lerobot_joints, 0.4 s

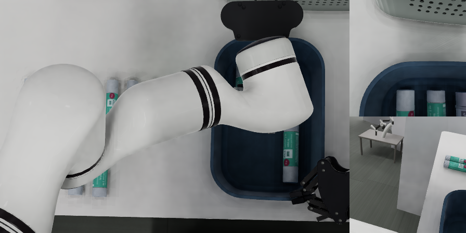R joints 9 98 -115 -68 -81 -74 59, 175 -82 64, -15 81 -57, 95 28 14, 2. L joints -81 -125 145 42 118 63 -250, 330 -41 22, 15 -3 -99, -4 -100 2, 22. Camera 140 -2 903, 18 12 -98, 2 -99 -12
{"right_j1.pos": 9.1, "right_j2.pos": 98.2, "right_j3.pos": -114.6, "right_j4.pos": -67.9, "right_j5.pos": -80.9, "right_j6.pos": -74.3, "right_j7.pos": 59.1, "right_grip.pos": 4, "left_j1.pos": -81.5, "left_j2.pos": -124.6, "left_j3.pos": 144.5, "left_j4.pos": 42.4, "left_j5.pos": 118.3, "left_j6.pos": 63.1, "left_j7.pos": -249.9, "left_grip.pos": 35}

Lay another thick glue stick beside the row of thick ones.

{"right_j1.pos": 9.1, "right_j2.pos": 98.2, "right_j3.pos": -114.6, "right_j4.pos": -67.9, "right_j5.pos": -80.9, "right_j6.pos": -74.3, "right_j7.pos": 59.1, "right_grip.pos": 0, "left_j1.pos": -81.9, "left_j2.pos": -122.6, "left_j3.pos": 144.1, "left_j4.pos": 45.8, "left_j5.pos": 118.2, "left_j6.pos": 65.2, "left_j7.pos": -251.9, "left_grip.pos": 0}
